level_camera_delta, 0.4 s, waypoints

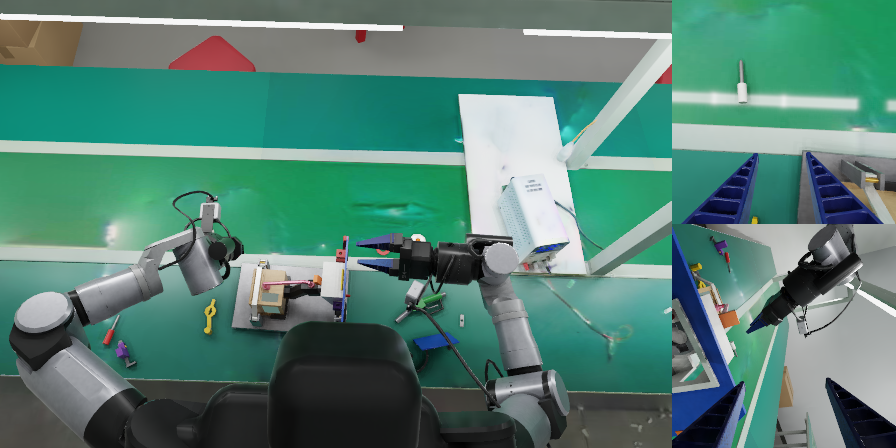R 67 962 363, -99 11 7, -9 -98 20, 69. L -266 1105 437, -3 87 50, 100 1 4, 42. Camera 1227, 1 91 41, 100 -1 0

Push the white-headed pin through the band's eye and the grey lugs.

R500500500500500500501 L439561524519492500501
